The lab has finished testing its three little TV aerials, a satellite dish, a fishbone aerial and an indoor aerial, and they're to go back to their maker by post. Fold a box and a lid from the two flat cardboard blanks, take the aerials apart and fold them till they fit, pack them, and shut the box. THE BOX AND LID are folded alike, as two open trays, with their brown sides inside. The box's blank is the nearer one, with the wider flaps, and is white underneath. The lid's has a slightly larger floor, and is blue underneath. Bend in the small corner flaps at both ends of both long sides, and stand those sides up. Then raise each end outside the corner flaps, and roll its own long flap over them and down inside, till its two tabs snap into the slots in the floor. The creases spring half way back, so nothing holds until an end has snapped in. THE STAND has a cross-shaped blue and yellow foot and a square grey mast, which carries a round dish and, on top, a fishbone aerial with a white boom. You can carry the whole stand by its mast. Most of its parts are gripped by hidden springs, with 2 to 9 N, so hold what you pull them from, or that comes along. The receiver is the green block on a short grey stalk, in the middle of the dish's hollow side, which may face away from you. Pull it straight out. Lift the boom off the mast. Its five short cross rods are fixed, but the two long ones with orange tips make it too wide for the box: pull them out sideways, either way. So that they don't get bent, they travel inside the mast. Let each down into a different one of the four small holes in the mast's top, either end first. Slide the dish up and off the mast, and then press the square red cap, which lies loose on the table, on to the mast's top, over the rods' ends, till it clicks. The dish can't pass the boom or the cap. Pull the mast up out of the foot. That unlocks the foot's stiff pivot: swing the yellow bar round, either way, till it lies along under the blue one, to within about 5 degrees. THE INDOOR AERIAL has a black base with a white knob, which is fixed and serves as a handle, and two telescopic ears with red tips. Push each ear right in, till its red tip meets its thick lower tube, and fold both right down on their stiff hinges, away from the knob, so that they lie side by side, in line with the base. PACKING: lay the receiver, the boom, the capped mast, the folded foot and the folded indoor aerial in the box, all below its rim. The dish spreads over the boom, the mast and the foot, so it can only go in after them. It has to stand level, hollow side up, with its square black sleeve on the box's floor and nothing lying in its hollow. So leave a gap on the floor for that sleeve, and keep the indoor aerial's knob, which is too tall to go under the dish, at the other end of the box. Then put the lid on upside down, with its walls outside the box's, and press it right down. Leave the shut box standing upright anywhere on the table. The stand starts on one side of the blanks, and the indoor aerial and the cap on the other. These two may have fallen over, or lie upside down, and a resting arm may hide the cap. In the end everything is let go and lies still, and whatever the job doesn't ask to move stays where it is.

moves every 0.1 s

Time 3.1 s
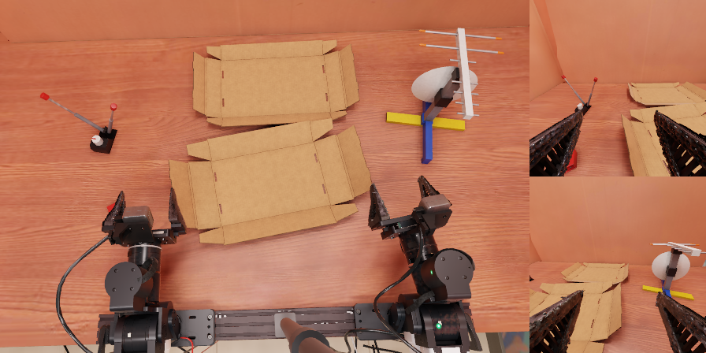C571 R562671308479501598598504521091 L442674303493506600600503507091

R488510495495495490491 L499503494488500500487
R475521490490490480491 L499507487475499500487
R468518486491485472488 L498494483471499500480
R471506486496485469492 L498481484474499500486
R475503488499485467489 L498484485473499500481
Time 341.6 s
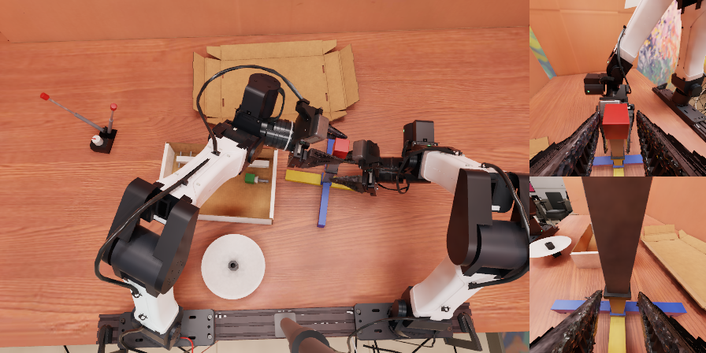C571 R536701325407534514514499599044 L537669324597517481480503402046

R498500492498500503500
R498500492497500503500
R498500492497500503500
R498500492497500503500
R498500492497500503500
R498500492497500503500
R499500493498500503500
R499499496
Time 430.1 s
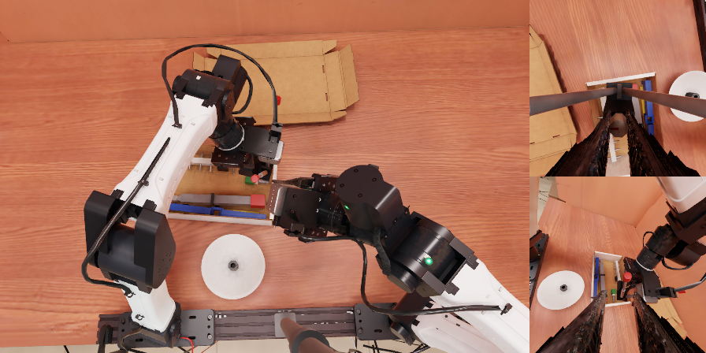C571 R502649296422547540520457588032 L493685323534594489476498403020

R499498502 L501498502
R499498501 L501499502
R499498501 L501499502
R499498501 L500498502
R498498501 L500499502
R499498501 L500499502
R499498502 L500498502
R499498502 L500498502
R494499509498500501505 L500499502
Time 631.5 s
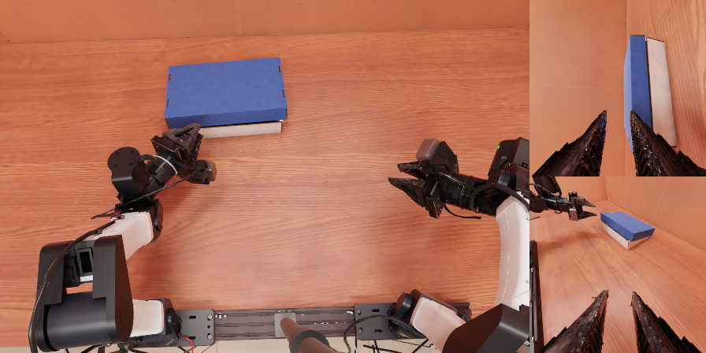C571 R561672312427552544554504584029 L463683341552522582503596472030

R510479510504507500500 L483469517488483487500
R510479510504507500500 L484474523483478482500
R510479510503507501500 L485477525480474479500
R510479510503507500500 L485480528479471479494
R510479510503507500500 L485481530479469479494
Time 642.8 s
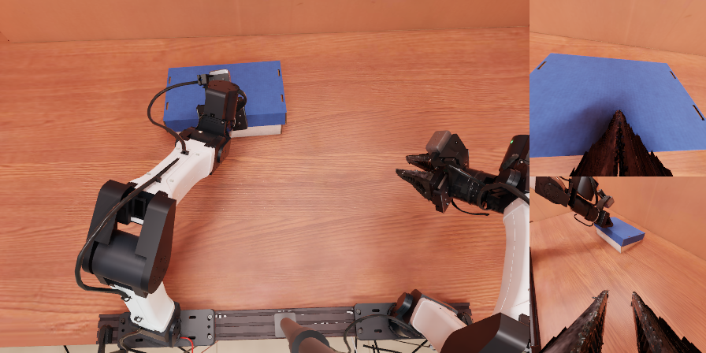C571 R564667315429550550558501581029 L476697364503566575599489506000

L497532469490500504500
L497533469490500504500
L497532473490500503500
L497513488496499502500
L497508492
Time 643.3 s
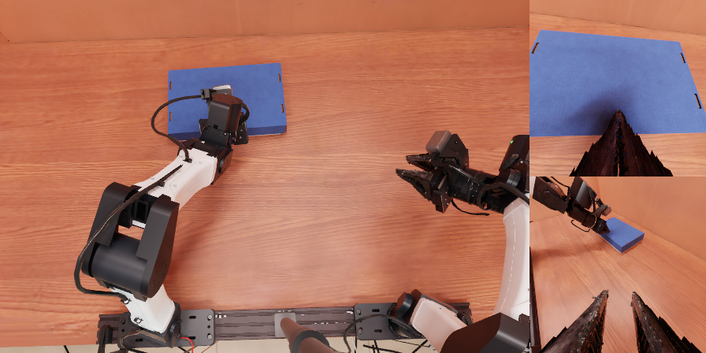C571 R564667315429550550558501581029 L476704358502572570599491506000

L497507492
L497508492
L497508492
L497508492
L497508492
L497508492
L497506494
L498503496
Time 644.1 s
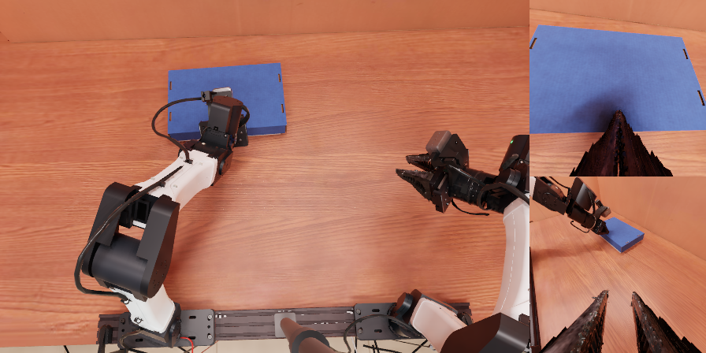C571 R564667315429550550558501581029 L476705357502572569599492506000

L498503496
L498503496
L498503496
L498503496
L498503496
L498503497
L498503497
L498503497
L498503497
L498503497
L498503497
L498502498
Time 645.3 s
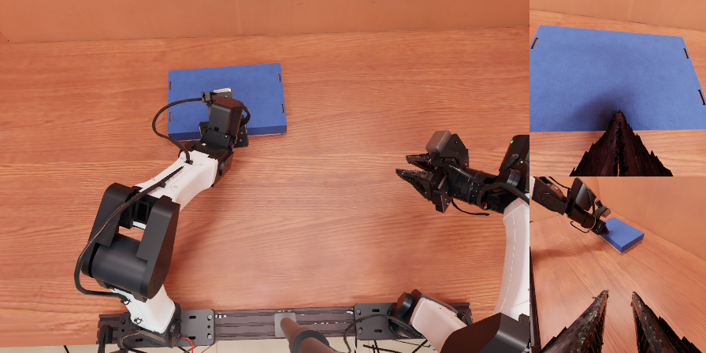C571 R564667315429550550558501581029 L476705356501572569599492507000

L498502498
L498502498
L498502498
L498502499
L499502499
L499502499
L498495507
L497488516498500501500
L496489530493500503500
L496492544490501505500
L494495552491501505500
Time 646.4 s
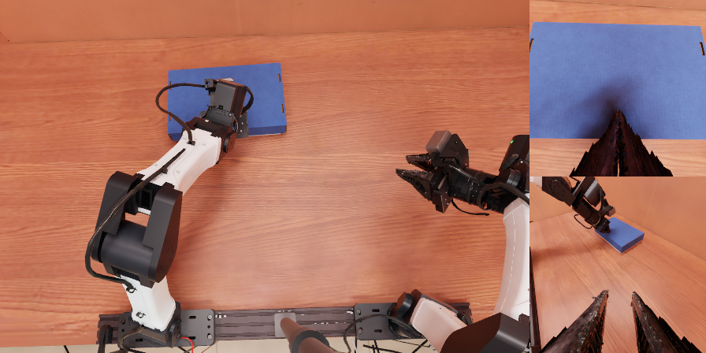C571 R564667315429550550558501581029 L475705361496582557600500508000

L493499550492501504500
L496499536496501502500
L497504524
L497510515
L497515513
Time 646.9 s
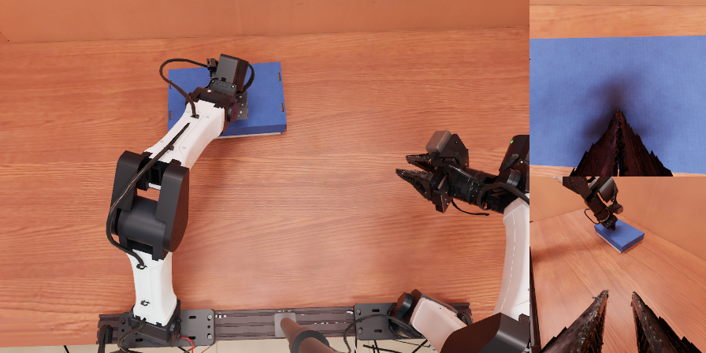C571 R564667315429550550558501581029 L475705369493585553600503508000

L497520511
L496525507
L495528504
L494531501496501500500
L494531499495501500500
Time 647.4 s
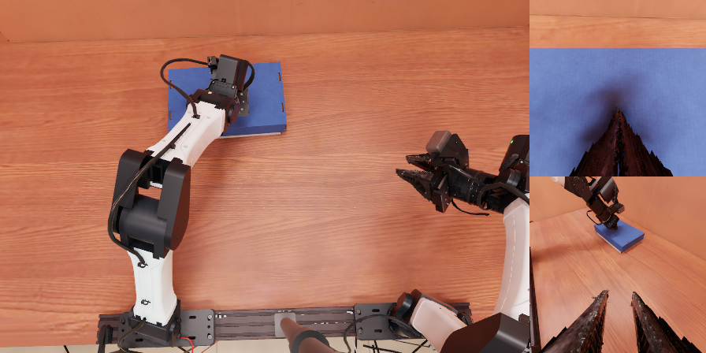C571 R564667315429550550558501581029 L475705372494582557600502508000

L494534498494501501500
L494537497494501501500
L494540497493501501500
L493542495492501501500
L493542494492501501500
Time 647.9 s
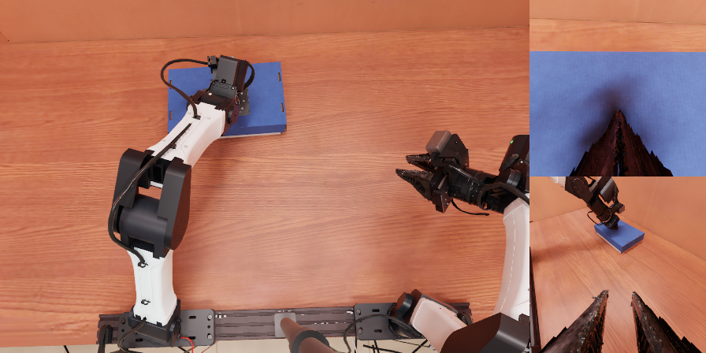C571 R564667315429550550558501581029 L475705374494580559600501508000

L493542493491501501500
L493542492491501501500
L493542492490501501500
L493542492490501501500
L493542492490501501500
L493541492490501501500
L493542492490501501500
L493541492491501501500
L493541492491501501500
L493542492490501501500
L493542492490501501500
L494527492491501501500
L494512493493501501500
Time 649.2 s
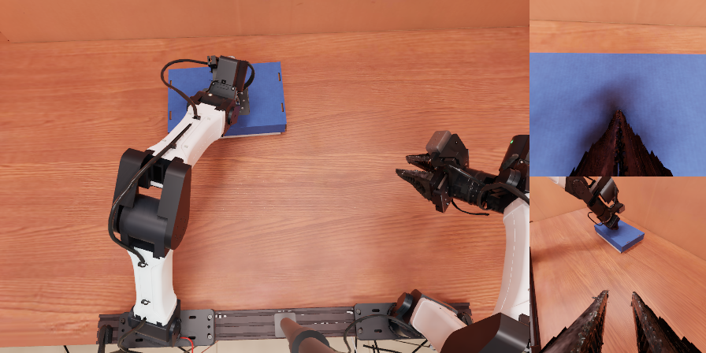C571 R564667315429550550558501581029 L475705374494580560600501508000

L496497495495500501500
L497483497496500501500
L496469496500500500514
L496455498504501499506
L490451491507503498508
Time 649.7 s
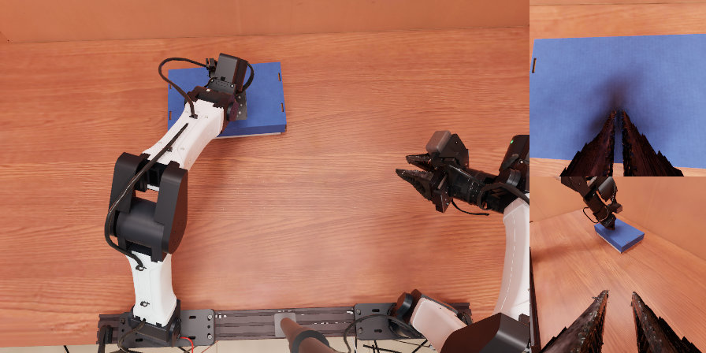C571 R564667315429550550558501581029 L473703367492585551600505508008

L486450484509504497500
L482456477508506497500
L484466486507505497500
L484470486506506498510
L484471482506507498510
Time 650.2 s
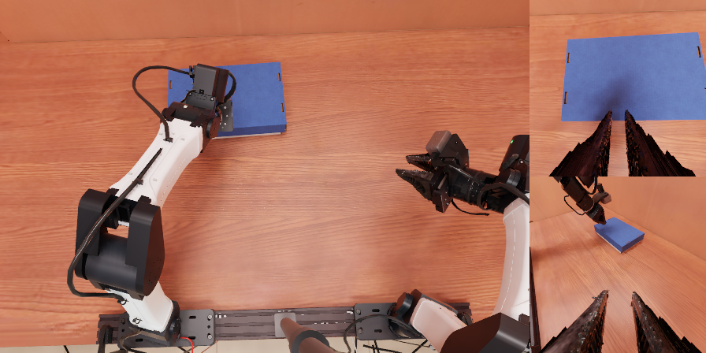C571 R564667315429550550558501581029 L467694356495584554600504503019

L481468476506507498505
L486467485507506498500
L486467485507507498510
L485472479505507498509
L481473474505507498500
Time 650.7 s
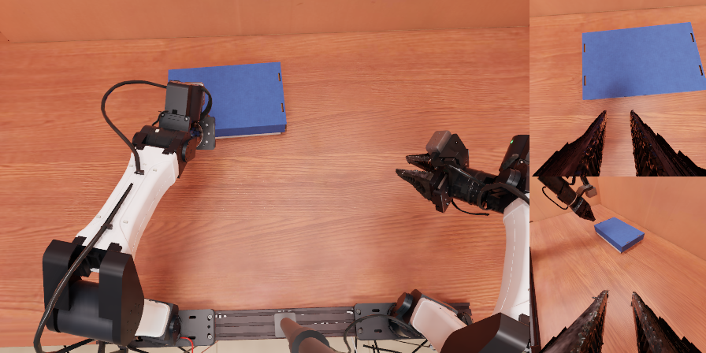C571 R564667315429550550558501581029 L460687343499583555600503498030

L486472483506507498500
L489474486506507498510
L491478488504507499510
L491481488504506499505
L493480492505505499500
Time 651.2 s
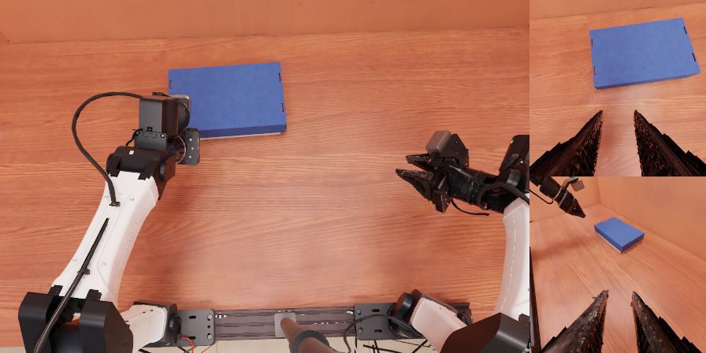C571 R564667315429550550558501581029 L455682335502583556600502493040

L494481494505505499500
L495482496505504499500
L495483497505504498500
L495484498504503498500
L496484498504503499500
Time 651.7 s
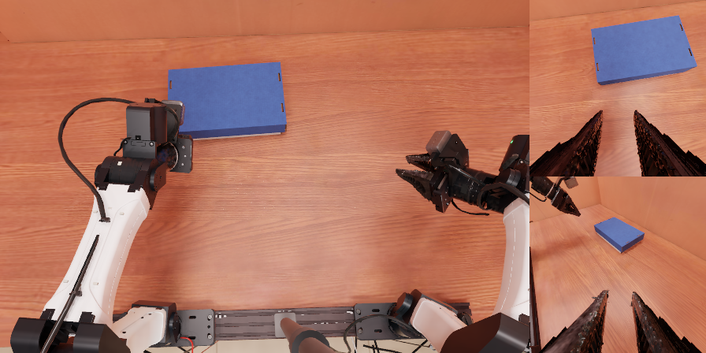C571 R564667315429550550558501581029 L453680331504583556600502490040

L496484499505503499500
L497484500505503499500
L497486502505502499500
L499487504504502499500
L498488504504502499500
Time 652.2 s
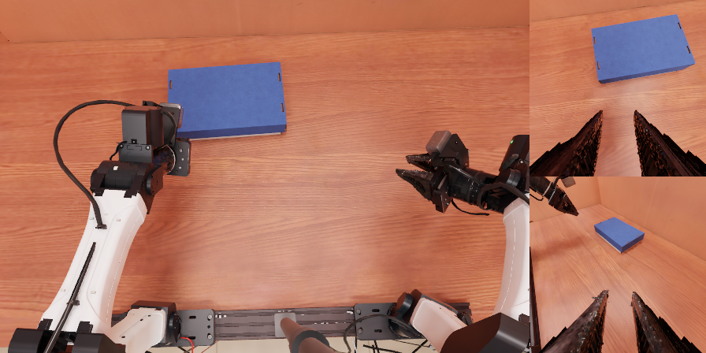C571 R564667315429550550558501581029 L453679329504582556599502489040

L498487505504502499500
L498487506505501499500
L499487506505501498500
L499487506505501498500
L499486506505501499500
L499486506505501499500
L499486506505501499500
L499486506505501499500
L499486506505501499500
L499486506505501499500
L499487506505501499500
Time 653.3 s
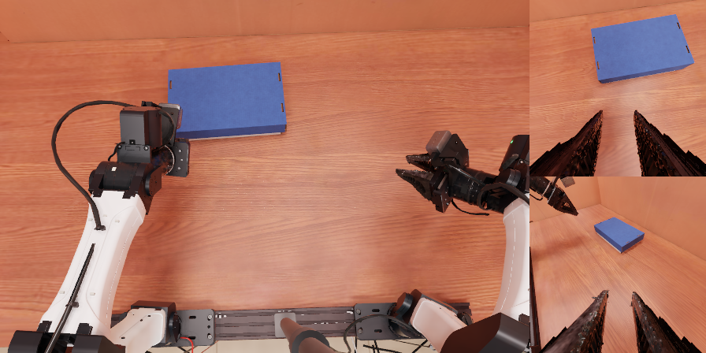C571 R564667315429550550558501581029 L452679329505582557599502488040

L499488506504501499500
L500491505503501499500
L500492505
L500492505
L500492505
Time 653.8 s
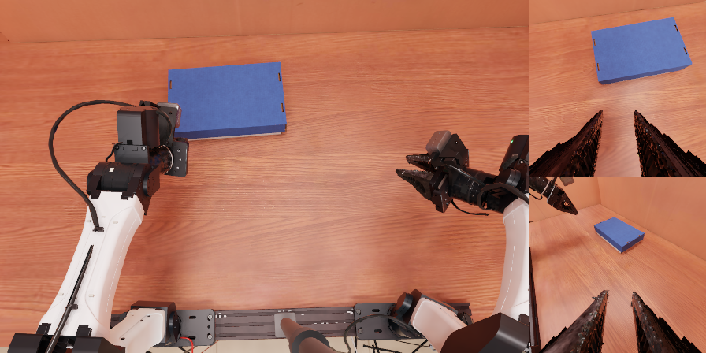C571 R564667315429550550558501581029 L452678329506582557599501488040

L500492505
L500492505
L500492505
L500492505
L500492505
L501494503
L500497502
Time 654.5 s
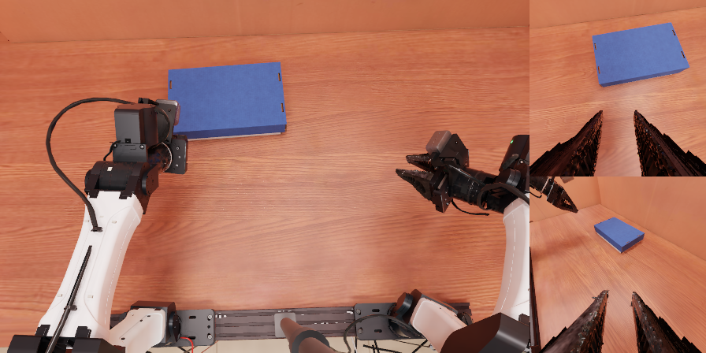C571 R564667315429550550558501581029 L452677330506581559599501488040

L500499501
hold
hold
hold
hold
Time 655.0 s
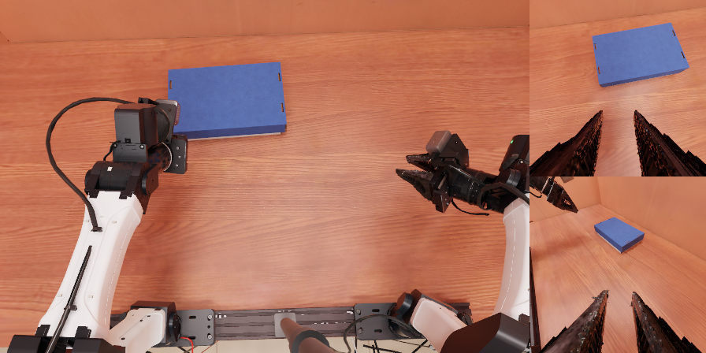C571 R564667315429550550558501581029 L452677331506580559599501488040

hold
hold
hold
hold
hold
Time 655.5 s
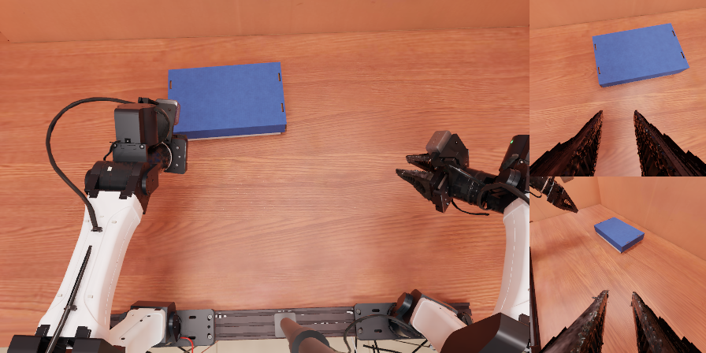C571 R564667315429550550558501581029 L452676331506580559599501488040

hold
hold
hold
hold
hold
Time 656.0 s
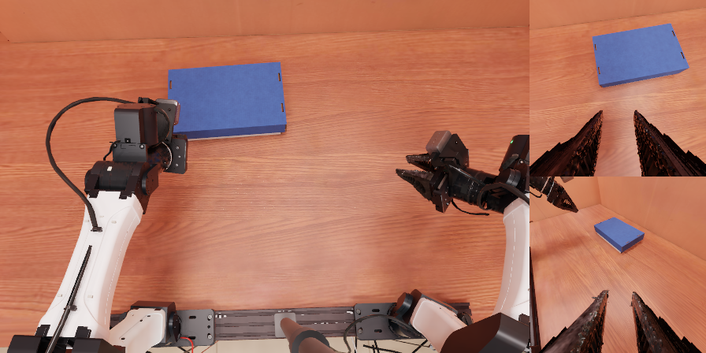C571 R564667315429550550558501581029 L452676331507580559599501488040

done
